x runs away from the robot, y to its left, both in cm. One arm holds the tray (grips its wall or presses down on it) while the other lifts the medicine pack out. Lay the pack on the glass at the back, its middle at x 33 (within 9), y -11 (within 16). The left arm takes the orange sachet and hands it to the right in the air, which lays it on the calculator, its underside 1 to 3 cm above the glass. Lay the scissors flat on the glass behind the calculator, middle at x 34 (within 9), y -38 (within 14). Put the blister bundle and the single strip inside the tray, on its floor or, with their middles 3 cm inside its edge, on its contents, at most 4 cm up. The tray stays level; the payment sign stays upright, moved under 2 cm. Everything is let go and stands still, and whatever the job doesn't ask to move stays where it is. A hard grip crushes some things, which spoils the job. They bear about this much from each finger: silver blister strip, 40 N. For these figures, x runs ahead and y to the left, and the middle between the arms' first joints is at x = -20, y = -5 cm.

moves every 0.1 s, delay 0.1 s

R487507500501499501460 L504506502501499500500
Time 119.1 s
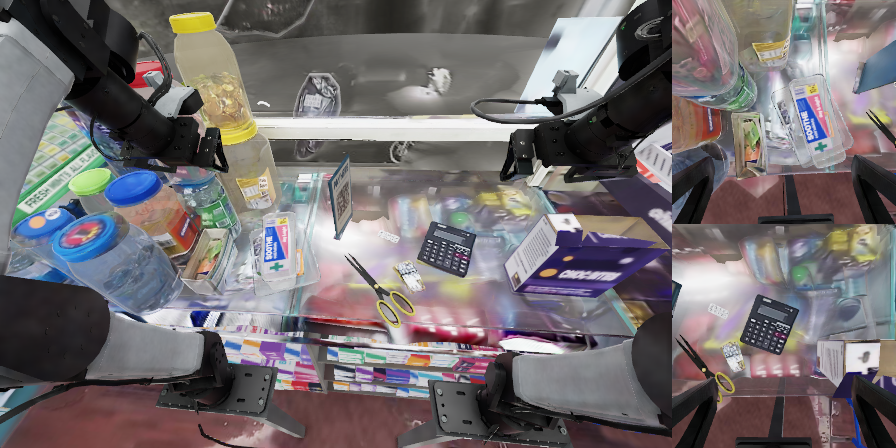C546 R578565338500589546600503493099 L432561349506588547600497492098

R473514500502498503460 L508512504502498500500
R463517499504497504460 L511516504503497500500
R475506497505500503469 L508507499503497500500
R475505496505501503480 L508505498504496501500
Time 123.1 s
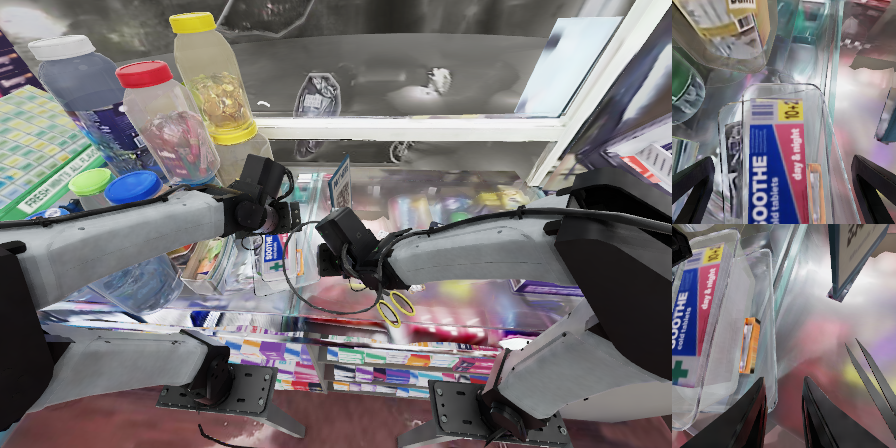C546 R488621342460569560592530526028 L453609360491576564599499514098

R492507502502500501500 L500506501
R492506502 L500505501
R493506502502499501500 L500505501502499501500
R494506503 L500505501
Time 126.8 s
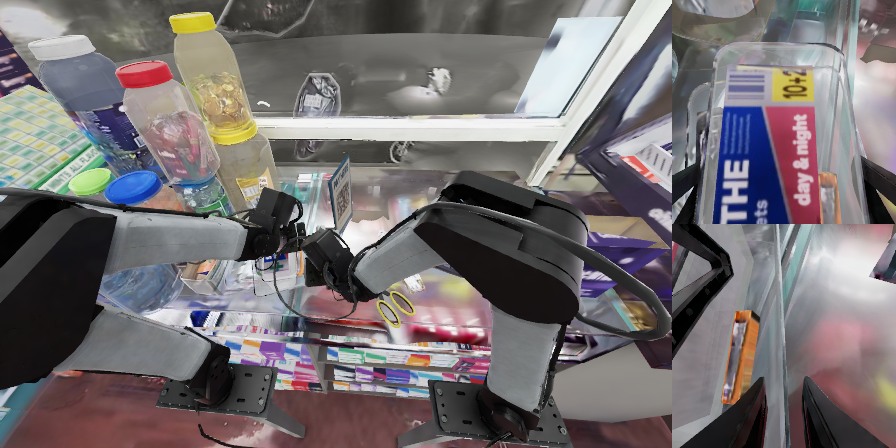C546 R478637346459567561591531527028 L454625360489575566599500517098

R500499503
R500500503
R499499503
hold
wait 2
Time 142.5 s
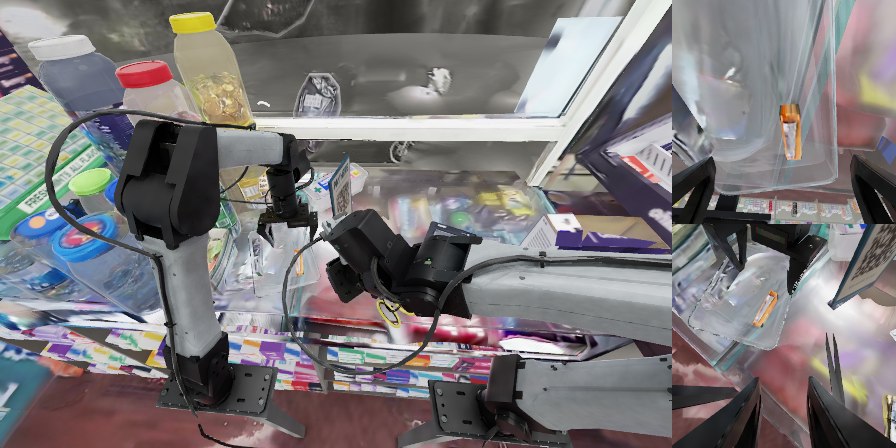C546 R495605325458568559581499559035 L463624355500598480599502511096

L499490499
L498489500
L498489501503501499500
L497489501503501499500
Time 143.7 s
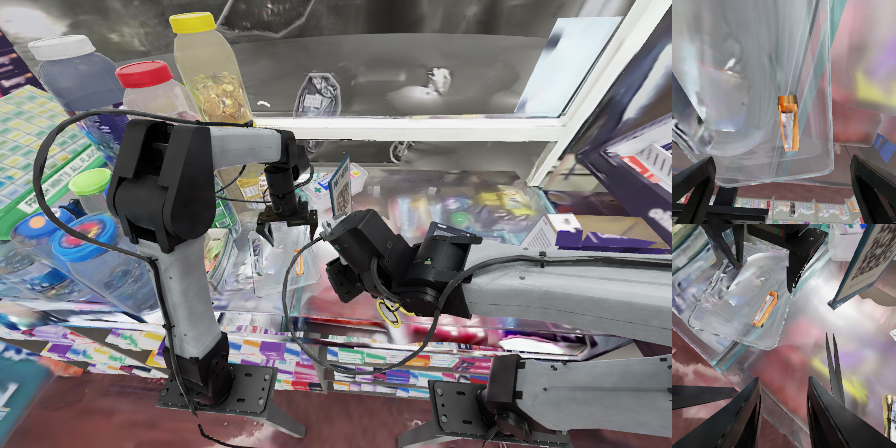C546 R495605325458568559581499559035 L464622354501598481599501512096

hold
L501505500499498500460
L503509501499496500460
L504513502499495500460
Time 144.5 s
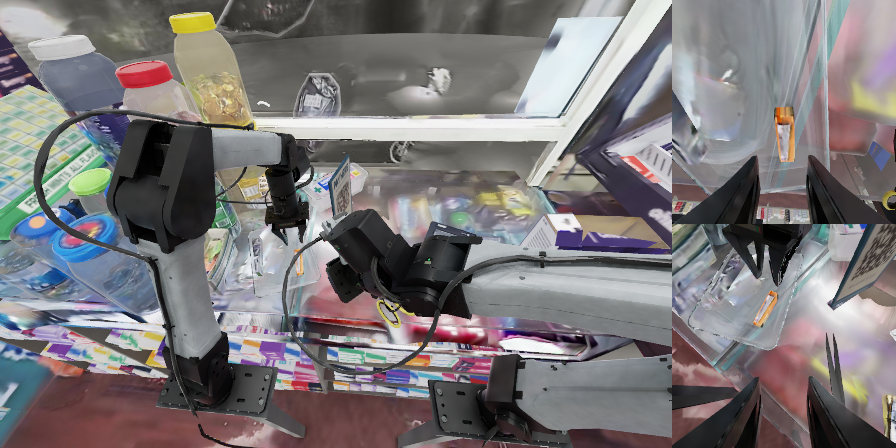C546 R495605325458568559581499559035 L464625356503599485599500515035

L501528496495497501500
L501524496495497501500
L501521497496498501500
L501520497496498501500
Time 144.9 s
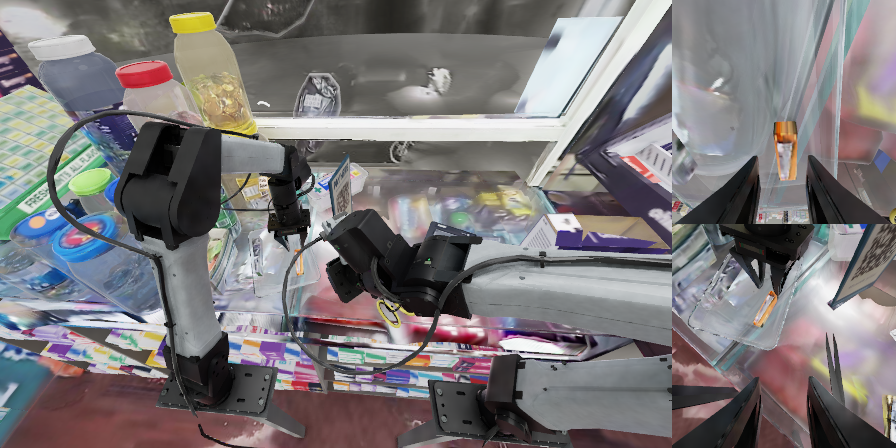C546 R495605325458568559581499559035 L464630356502599484599500516034

L501520497496498501500
L501520497496498501500
L501520496496498501500
L501517496496498501500
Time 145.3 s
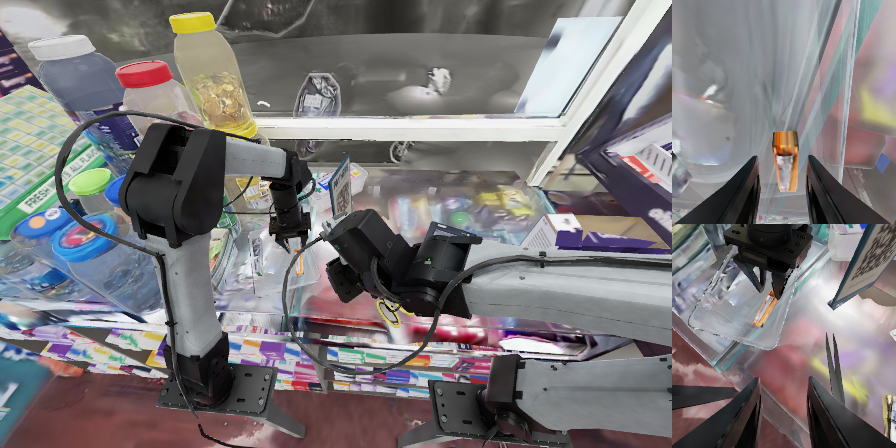C546 R495605325458568559581499559035 L464633356502599484599500516034

L501514496496498501500
L501512497497498501500
L502512497497498500500
L501509497497498500500
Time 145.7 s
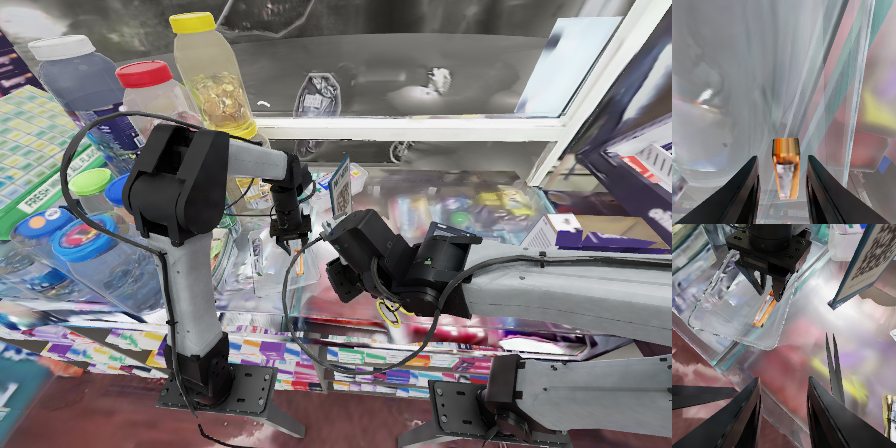C546 R495605325458568559581499559035 L464635355502599483599501516034

L501505498
L501502499
L501500500
hold
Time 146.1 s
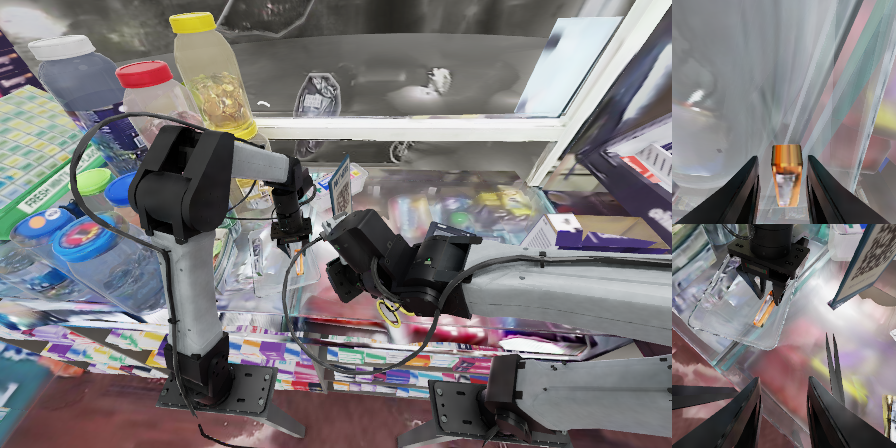C546 R495605325458568559581499559035 L464637355502598481598501518034

L501500500500500500493
L500500500500500500493
L500500500500500500486
L500500500500500500486
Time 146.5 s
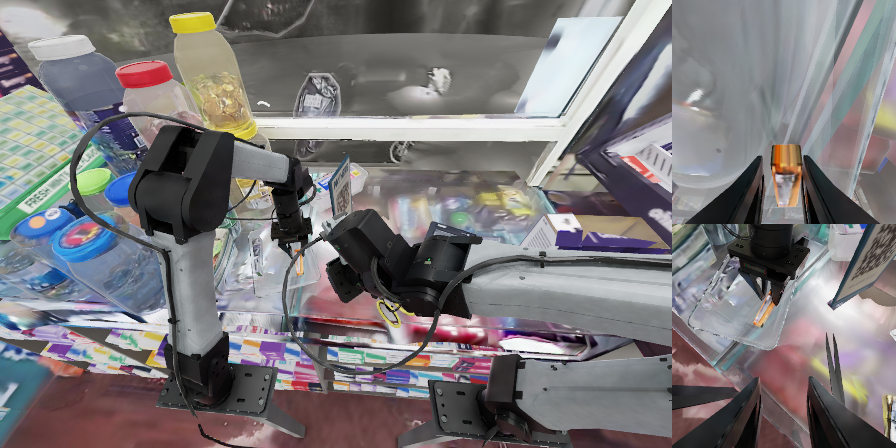C546 R495605325458568559581499559035 L464637355503598481598501518028

L500500500500500500486
L500500500500500500489
L500500500500500500491
L500500500500500501492
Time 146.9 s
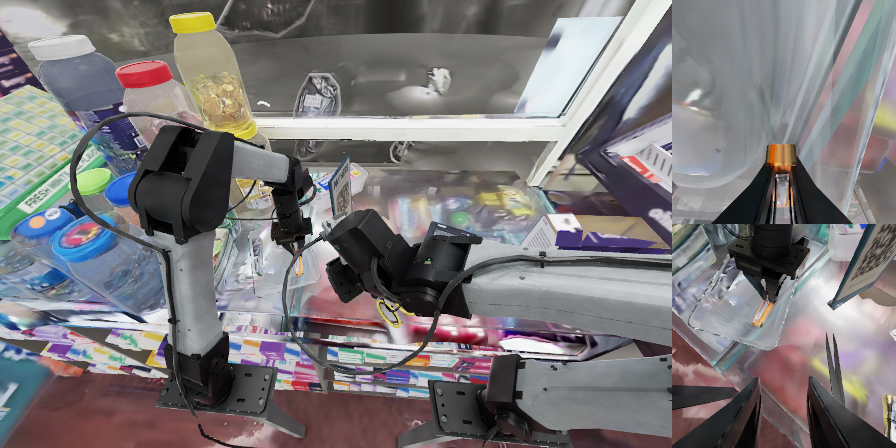C546 R495605325458568559581499559035 L464637355503598481598501518012

L500500500500500501495
L500500500500501500495
L502486505502499500490
L503472510505498499490
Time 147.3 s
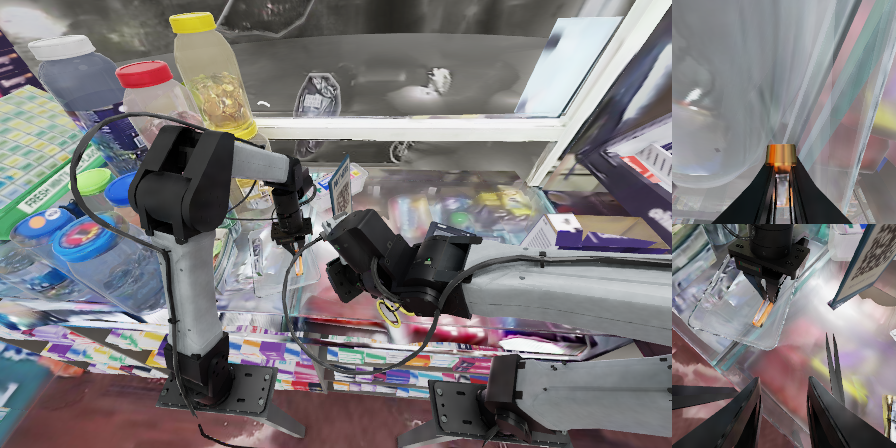C546 R495605325458568559581499559035 L464637354503598481598501519012

L504464515507497498490
L506454513508492498490
L507445506507487498490
L508442503507484498490
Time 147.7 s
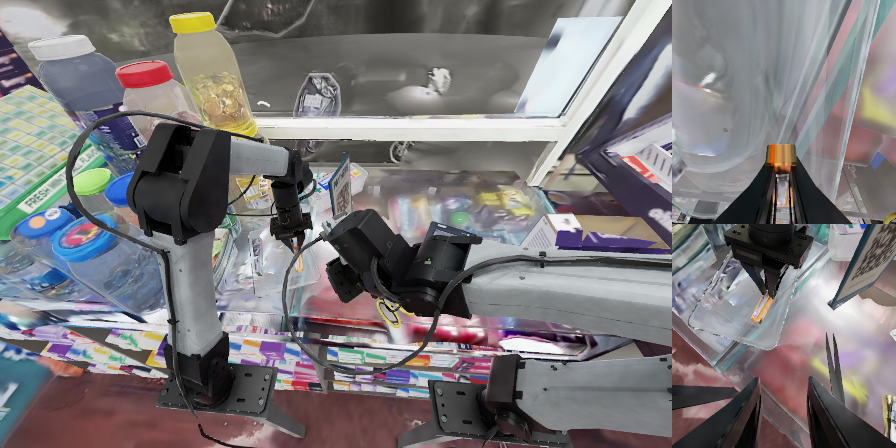C546 R495605325458568559581499559035 L465631354502598479597503523012

L518450496507482498490
L526460487506481498490
L530467481504482498490
L521474485503485497490
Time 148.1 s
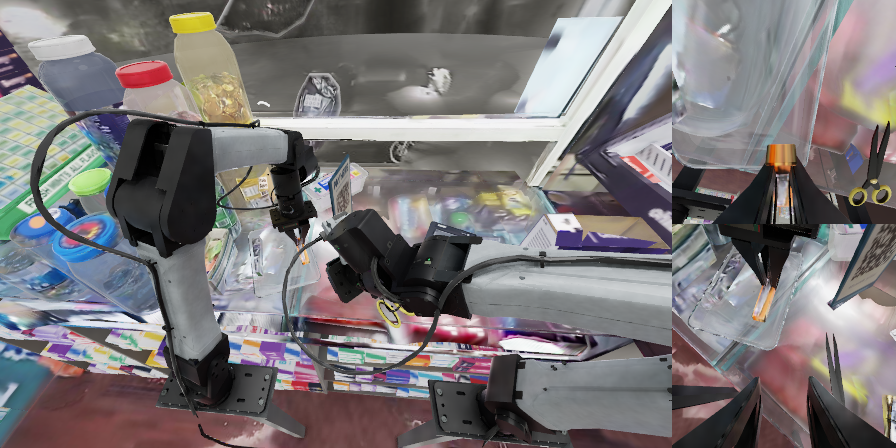C546 R495605325458568559581499559035 L470620350504598482593503537012

L516479485502485498490
L513482484501487498490
L514483482501488499490
L512483484502490498490
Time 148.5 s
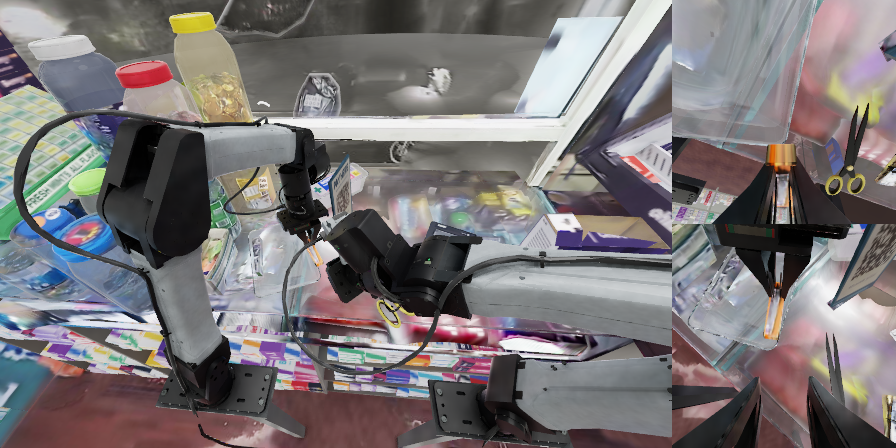C546 R495605325458568559581499559035 L476616346506598482588503548011

L509484487502491498490
L506485490502492498490
L506486491502493498490
L505487491502494498490
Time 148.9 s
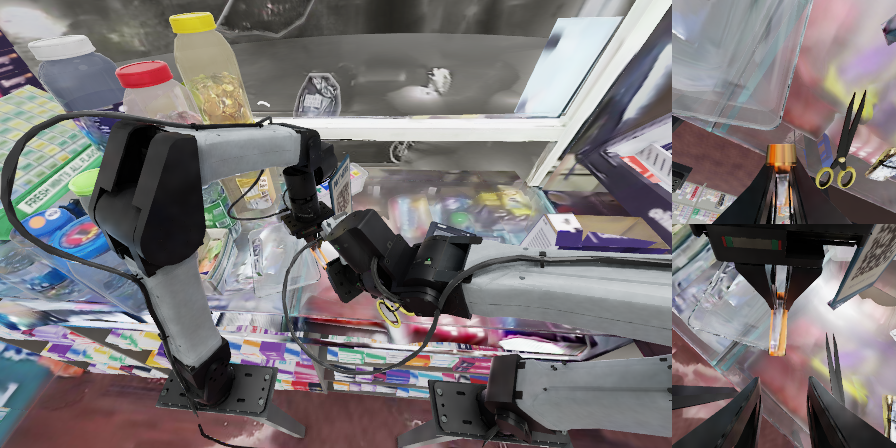C546 R495605325458568559581499559035 L480615342507598483584503554011

L506486491502495498490
L506486492502495498490
L504487494502496498490
L501488495502497498490
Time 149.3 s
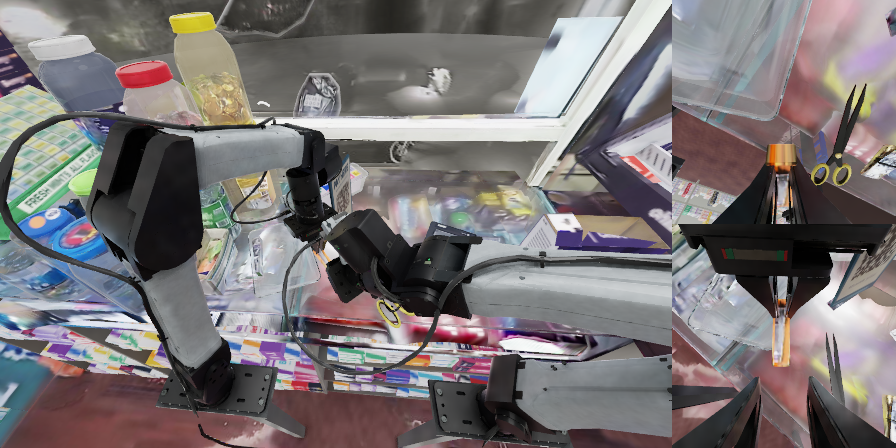C546 R495605325458568559581499559035 L482614340508598483582504558011

L499488497502498498490
L499488497502499498490
L499488497502500498490
L500488497502500498490
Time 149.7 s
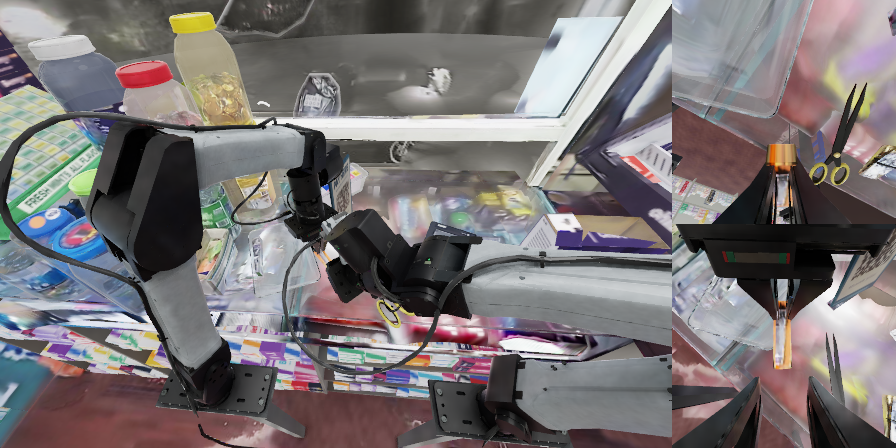C546 R495605325458568559581499559035 L482614340508598483581504559011

L500490499502500498490
L500494499
L500498500
hold
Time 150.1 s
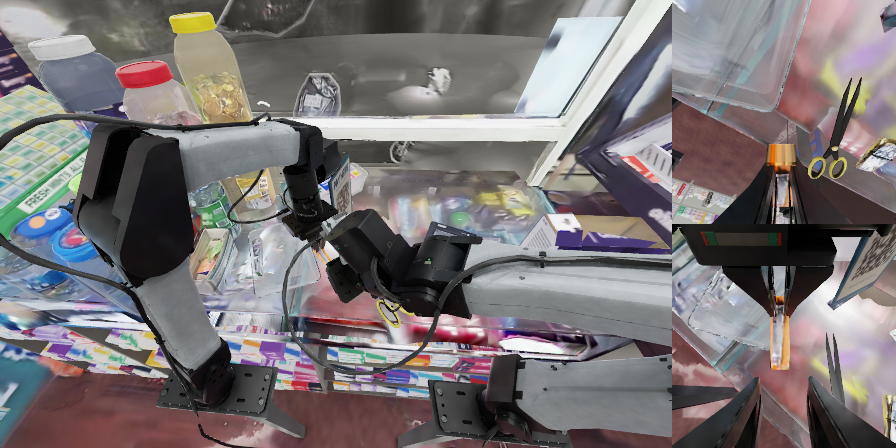C546 R495605325458568559581499559035 L482611339509598484581502559011

hold
R494506504500501500500
R490512508500502500500
R490513509500503500500
R493511509
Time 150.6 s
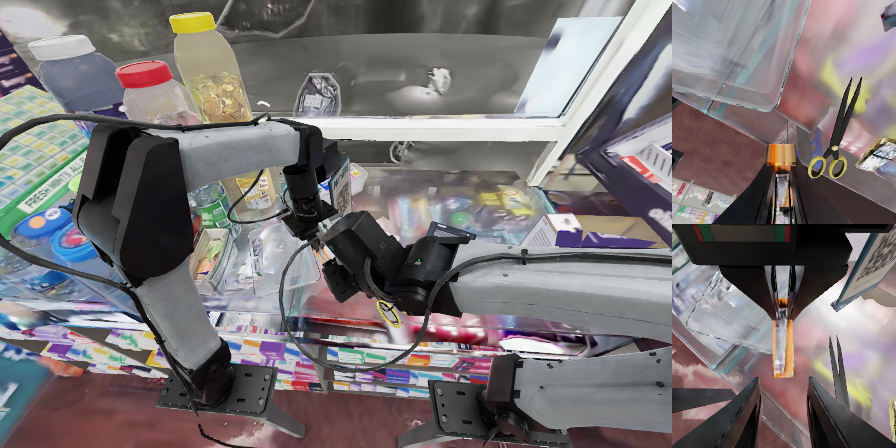C546 R493607326458569559581499559035 L482611339509598484581502559011

R494507510
R496507510
R496506508
R497505509
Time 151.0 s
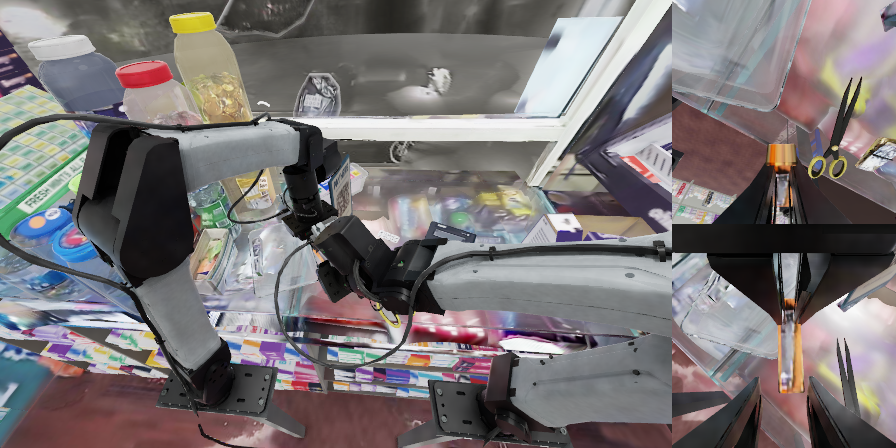C546 R490610328458569559581499558035 L482611339509598484581502559011

R498505509
R498505509
R498504509
R499502507
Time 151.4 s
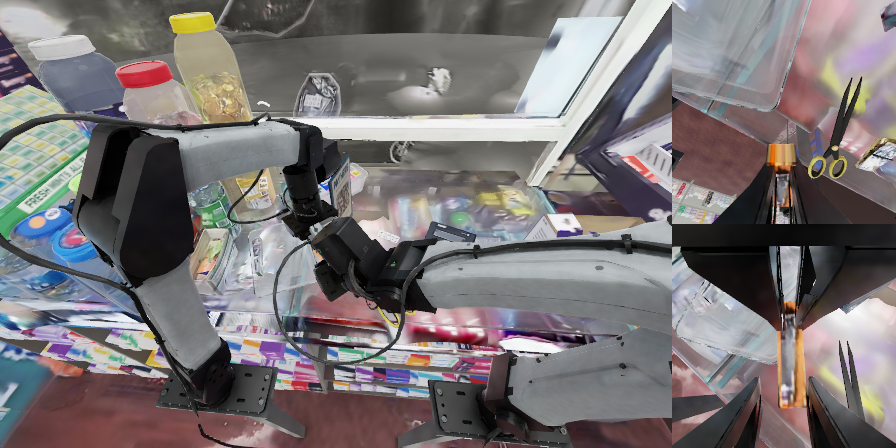C546 R489612330458569560582499557035 L482611339509598484581502559011

R500500505
R499498504
R499498504
R499498503
R499498503
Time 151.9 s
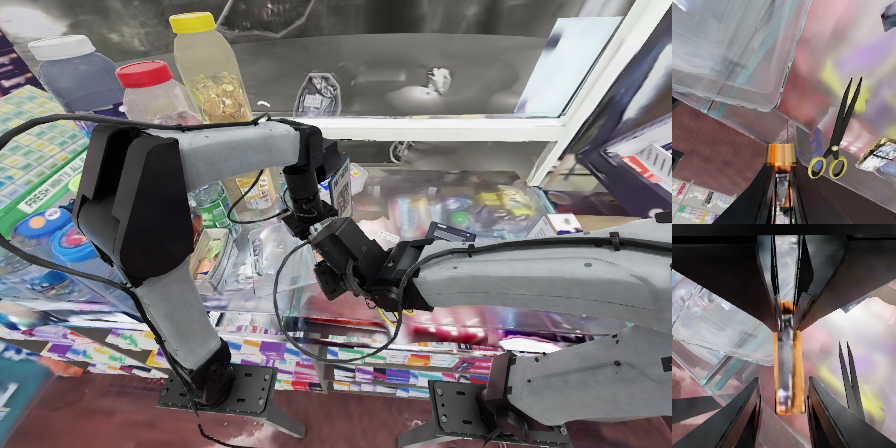C546 R489613331459569560582499557035 L482611339509598484581502559011

R499498503
R500499502
hold
hold
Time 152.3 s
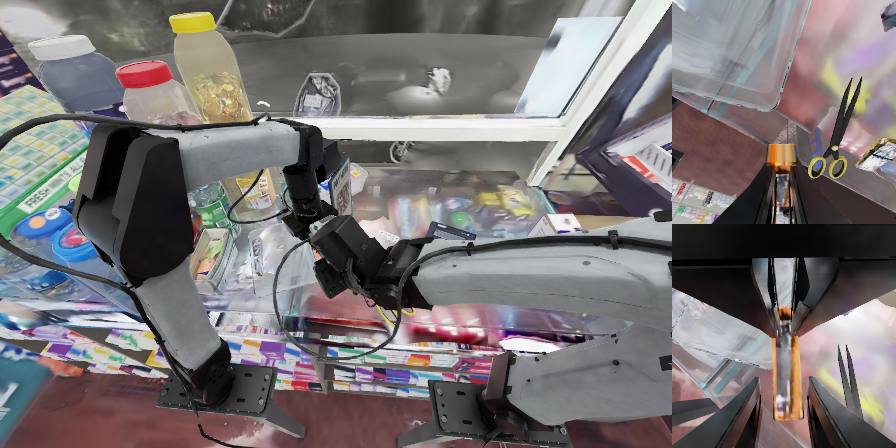C546 R489613331459568560582499557035 L482611339509598484581502559011

R500500500500500500493
R500500500500500500493
R500500500500500500486
R500500500500500500486
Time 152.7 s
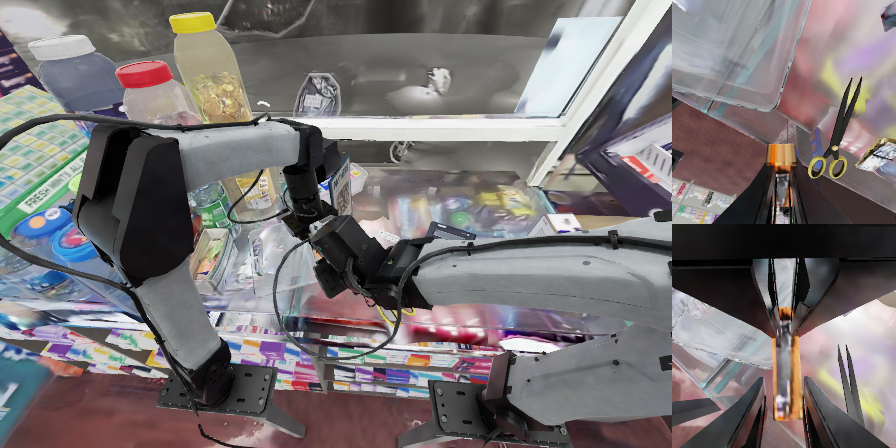C546 R489613331459568560582499557026 L482611339509598484581502559011

R500500500500500500486
R499500499500500500489
R499500499500500500490
R499500499500500500494
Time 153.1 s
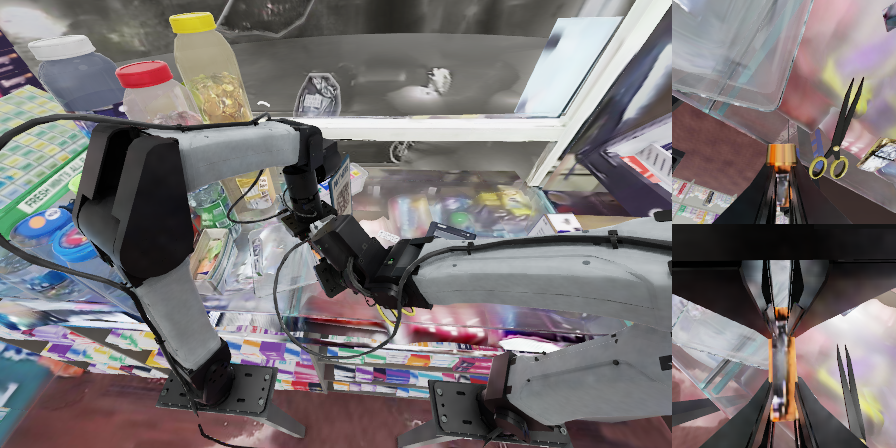C546 R489613332459568560582499557017 L482611339509598484581502559011

R500500499500500500494
R500500500500500500493
hold
hold
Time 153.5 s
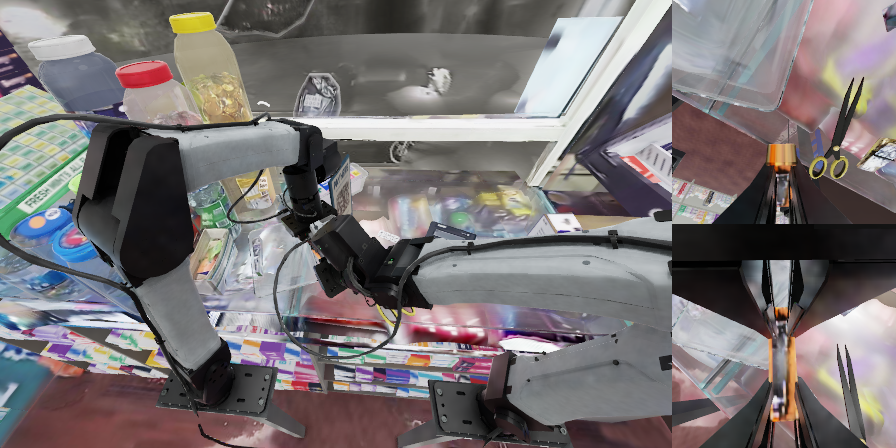C546 R489613332459568560582499557017 L482611339509598484581502559011

hold
L501500500500500500540
L501500500500500500540
L500500500500500500535
L500500500500500500510
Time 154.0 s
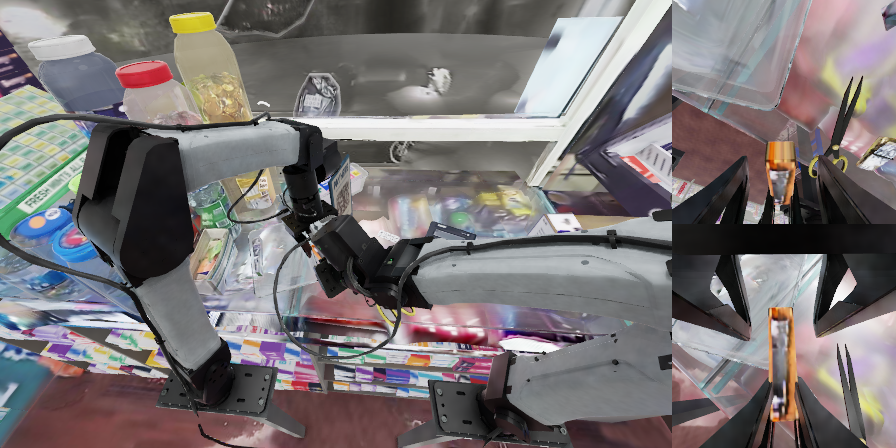C546 R489613332459568560582499557017 L482611339510598484581502559052

L499500500501500500505
hold
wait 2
R511500489 L496491502
R522500479500501500490 L493482504
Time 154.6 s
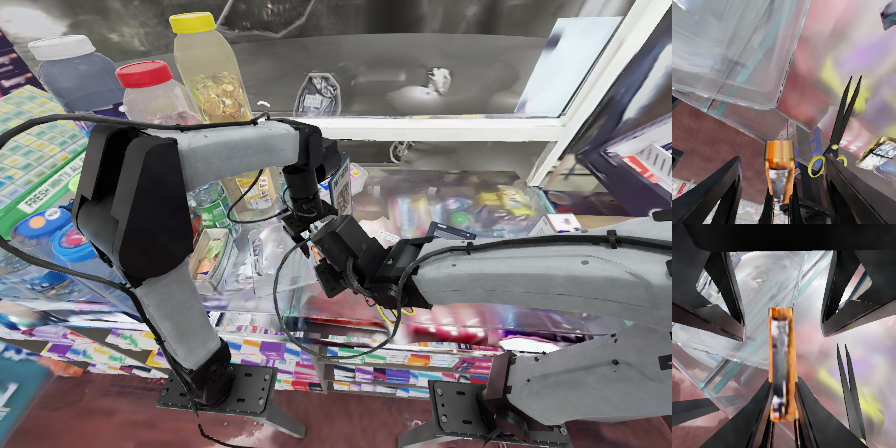C546 R489613332459568560582499557017 L482611339510598484581501559059

R532502472 L492475507
R541506482500509499490 L484474508504503501500
R547511496501517499490 L475477507507506502500
R541512503500517498490 L477483505507507503500
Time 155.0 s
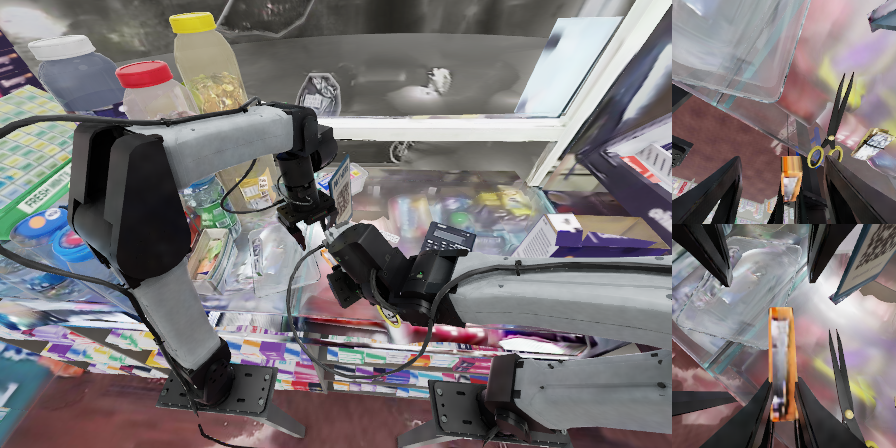C546 R496611326459567562583500555017 L480604339510598485581501558059

R544513508500519498490 L474484505508508504500
R548512513501522498490 L470486504508509505500
R546512512501520498490 L470488504508508505500
R548512512501521498490 L467488502508509506500
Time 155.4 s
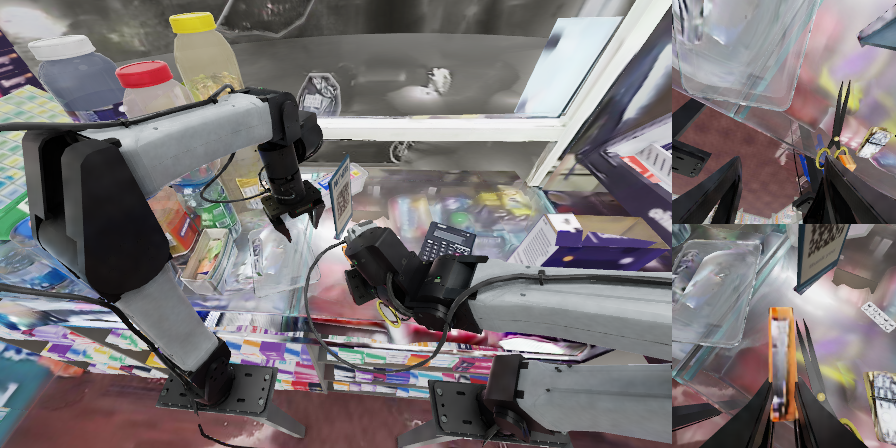C546 R506612329469566568591500541017 L473598341508599493585496553059

R551512513501521498490 L464490499507510507500
R547512510501519498490 L466494497504509507500
R547513510501520497490 L466494497504509507500
R549513510501521497490 L465494497505510507500
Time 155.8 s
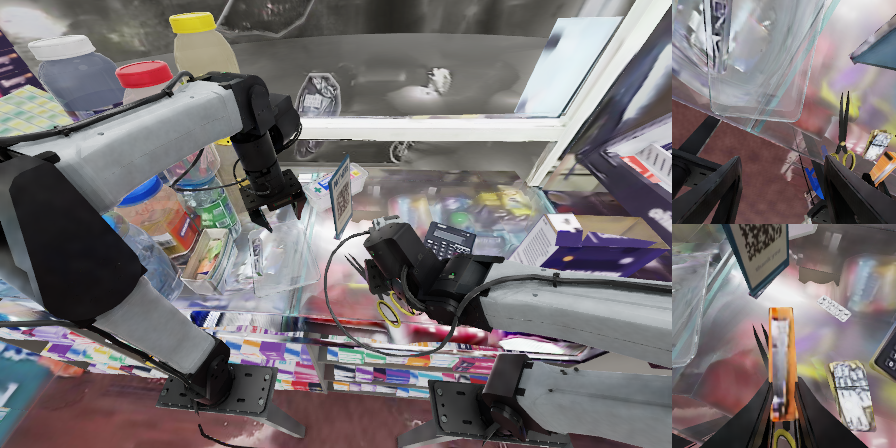C546 R518613334482565574597500523017 L465592342506600504588493547059

R546513509500519497490 L467496496504509507500
R547512509501519498490 L466494496504510508500
R549511509501520498490 L465494496504510508500
R544511507501518498490 L468497496503509508500
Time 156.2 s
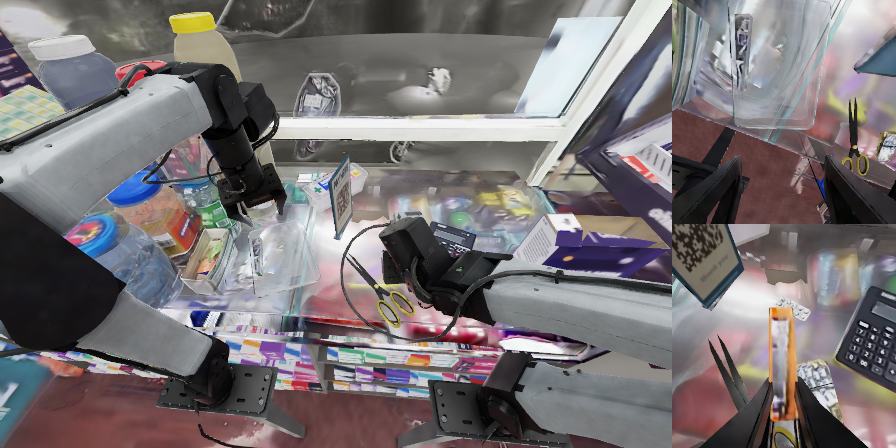C546 R530614338497564576600499504017 L456587342504599512591492540059

R544511507501519498490 L468495496504510508500
R547512508501520498490 L467494496504510507500
R544515505499519498490 L469496497503509507500
R545518504498519497490 L469495497504510507500
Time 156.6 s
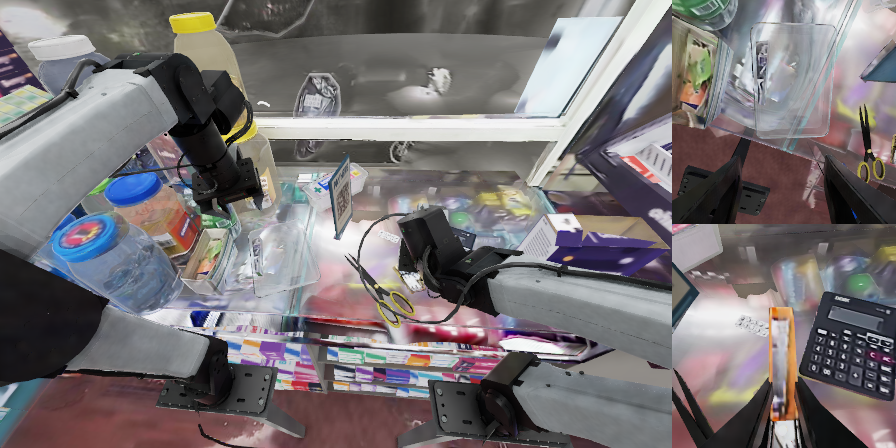C546 R542614343511562578599501486017 L447582342501598520594492533059

R546518505499520497490 L468495498504511507500
R542517503499518497490 L471497499503510507500
R539524500498517497490 L471495499504511507500
R536529499498516498490 L471495499504512506500
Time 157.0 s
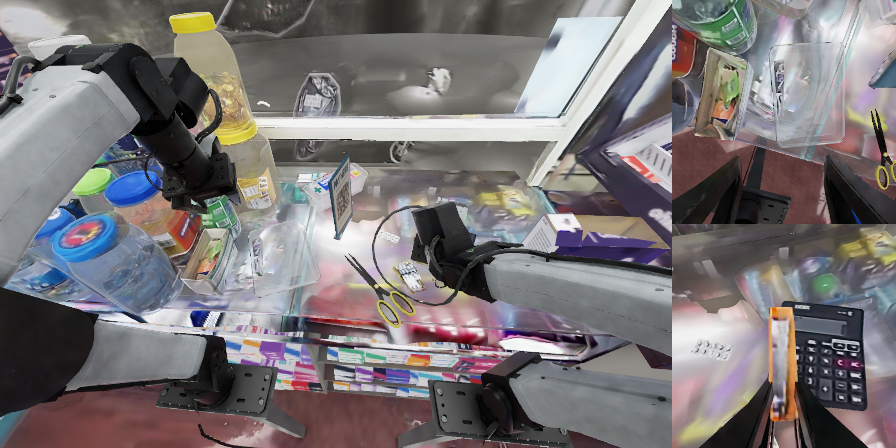C546 R553616348524560576595502468017 L438578342498596528596494526059

R532530496497515497490 L474495499503511505500
R524532491496510497490 L481497499502511504500
R517529490497507498490 L486498501502510503500
R514529488496505497490 L488498502502508502500
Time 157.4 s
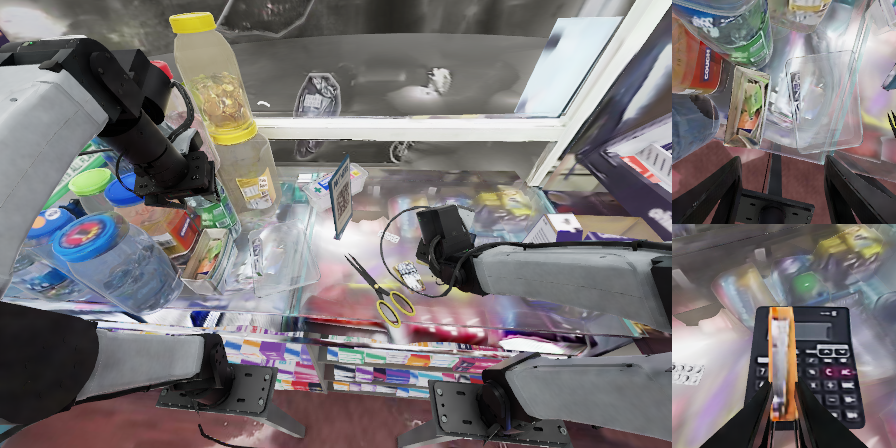C546 R559621351532559574591502459017 L430575341495594533598498520059

R513527487495504497490 L490498501502507501500
R512524487496504497490 L492498502501506501500
R512522487496504497490 L493499502501505501500
R512522487496503497490 L494498502501504501500
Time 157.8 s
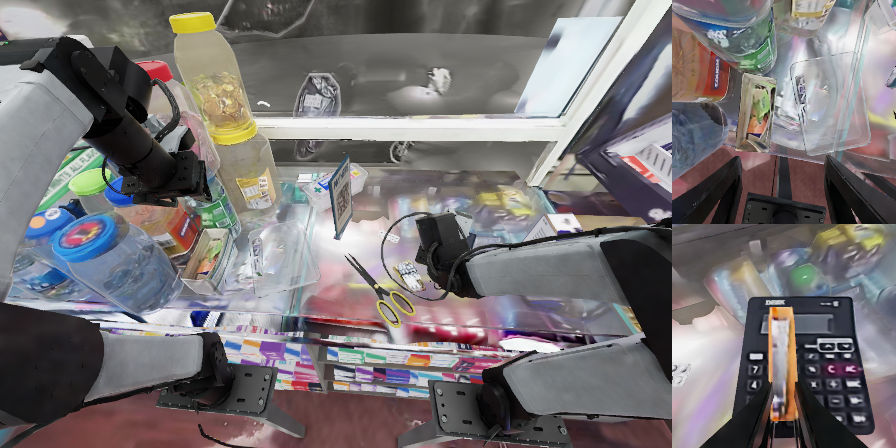C546 R560627351533560573590502457017 L426574341496593536599499514059

R512521487496503497490 L493497502502504501500
R512521486495503497490 L493496503502503501500
R511518486495503497490 L495497503502503500500
R511514487496503498490 L497498503
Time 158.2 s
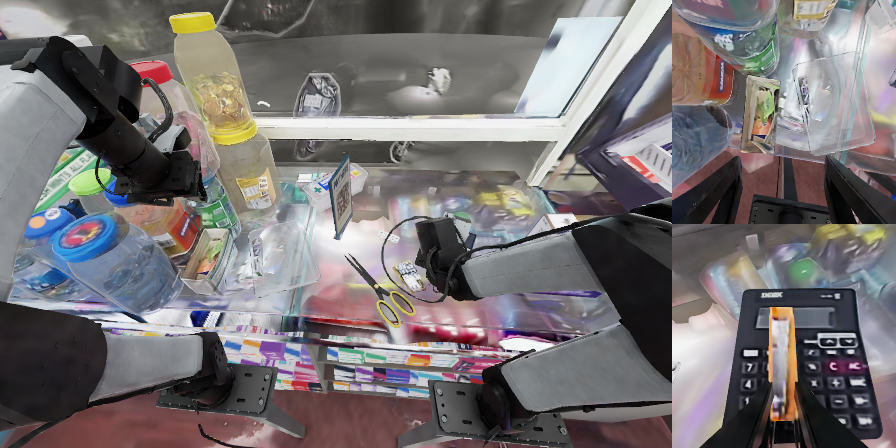C546 R560630351533560573590502457017 L424573341496593537599500512059

R510512487497503498490 L498498503
R510512487496502498490 L498498503
R509512486496502497490 L498499503
R509512487496502497490 L499499503
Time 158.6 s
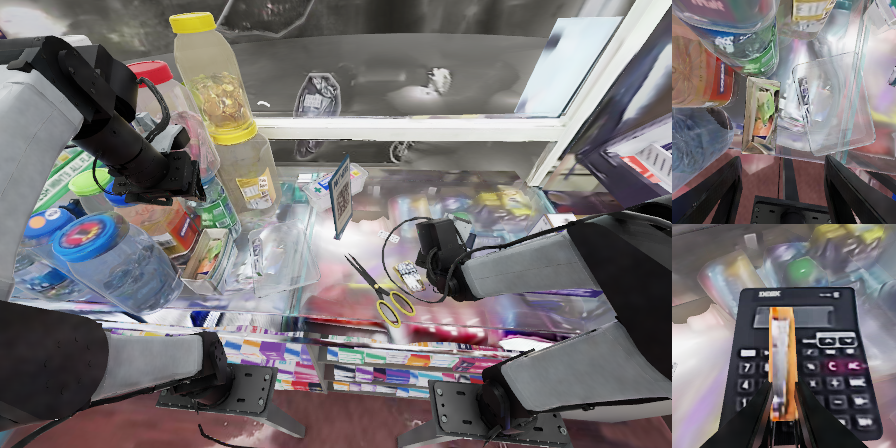C546 R561630351534560573590502456017 L424573341496592538599499511059

R507509490497502498490 L499500502
R505504494
R504501497
R502500498 L500502501
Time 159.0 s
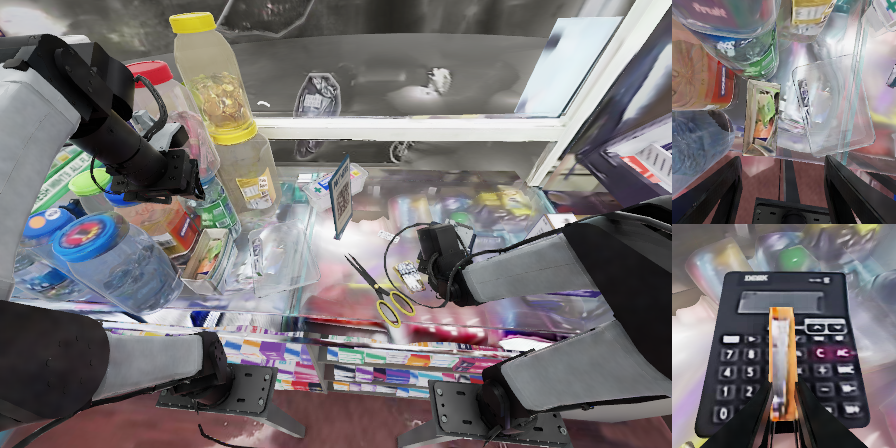C546 R562633348536561570590499455017 L424572341497592539599499510059

L500502501
L500502501
hold
hold
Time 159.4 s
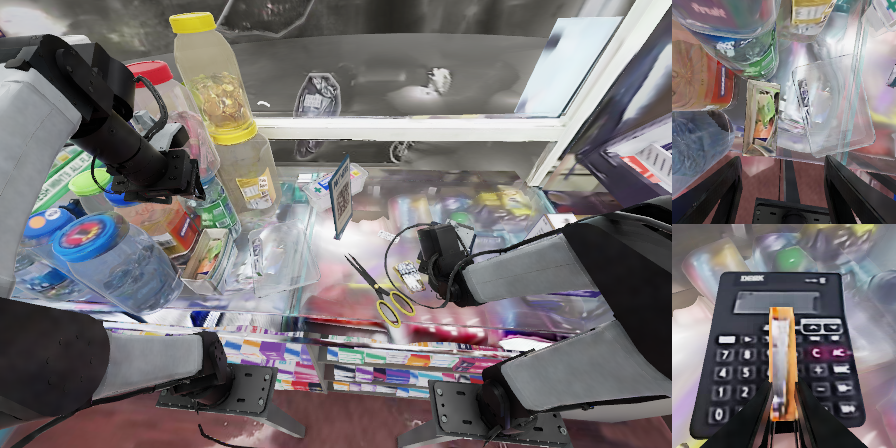C546 R563633348537561570589499455017 L424573341497592539599499510059

hold
hold
R500499501500500500528
R499500501500500500528
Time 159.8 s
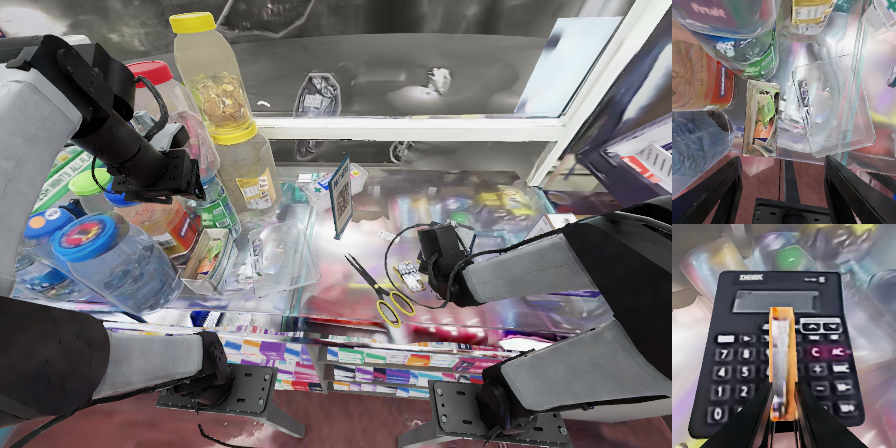C546 R563633347537561570589498455021 L423573342497592539599499510059

R499499501500499500518
R498500501
hold
R498500501
R496480508506499503500
R494461515511499504500
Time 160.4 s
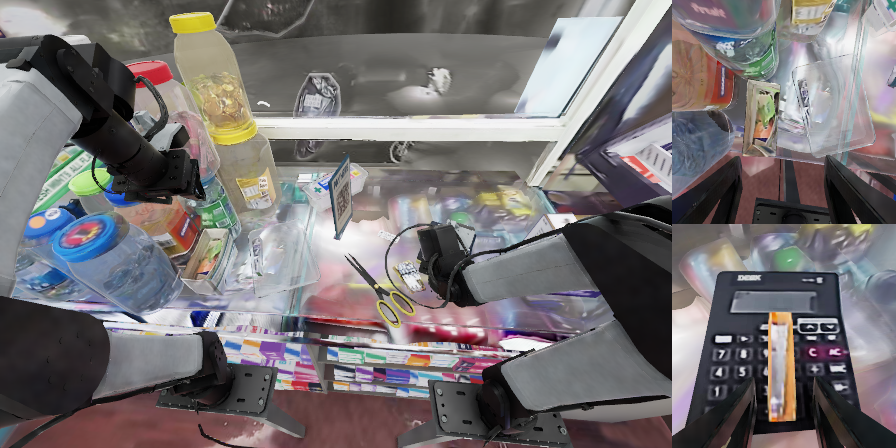C546 R563633347537561570589498454043 L423573342497592539599499510059

R493450515508494504500
R493449514502489503500
R486457509496484501500
R476465505494480501500
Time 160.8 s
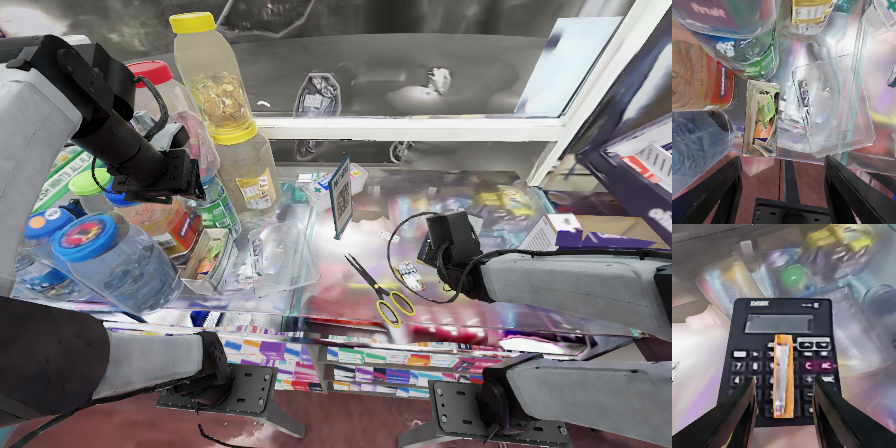C546 R563622348533562571591500458043 L423573342497592539599499510059

R467474500492477500500
R462478498492477500500
R459480497492476501500
R458481496492477501500
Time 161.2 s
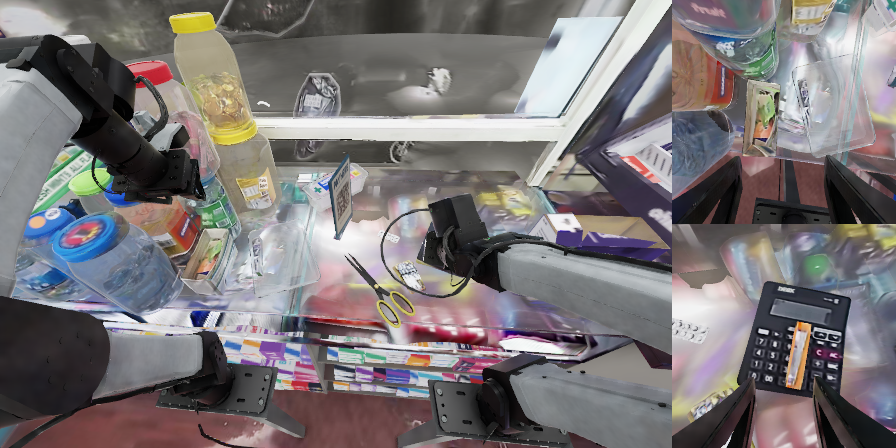C546 R556618344520572566597494477043 L423573342497592539599499510059

R458483495492477501500
R457485495492477501500
R458490494491478501500
R459495493490478501500
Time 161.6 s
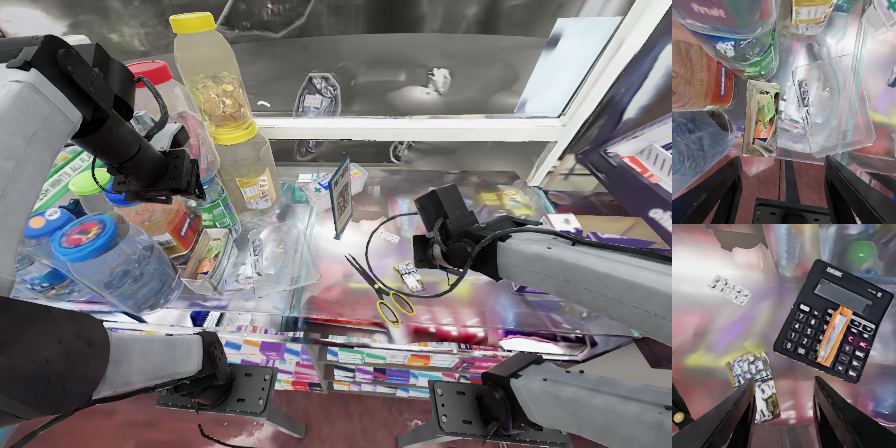C546 R546616340507581559600491499043 L423573342497592539599499510059

R459501492489478501500
R460503492488478501500
R460505491488478501500
R460506491488478501500
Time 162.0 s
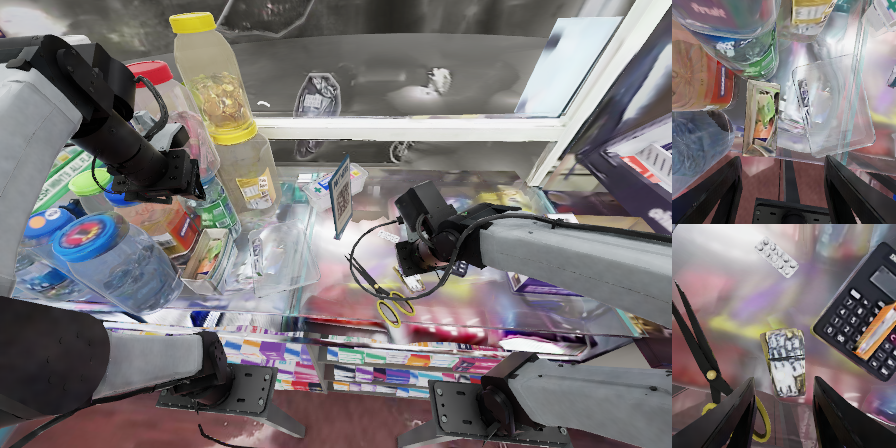C546 R536619335498589546597491521043 L423573342497592539599499510059

R462507491489478501500
R466506493490481502500
R470505495492483502500
R477501498495488502500
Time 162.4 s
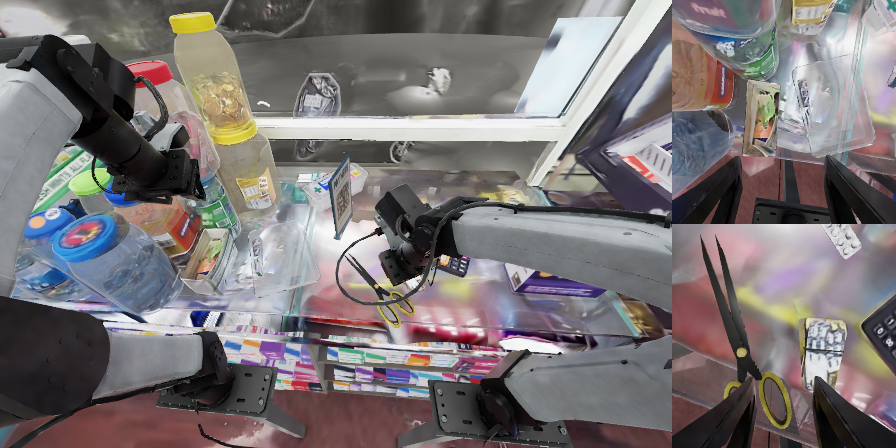C546 R527623332492594532592494539043 L423573342497592539599499510059

R480500499496489502500
R481499499496491502500
R481500499496491502500
R482500499497491502500
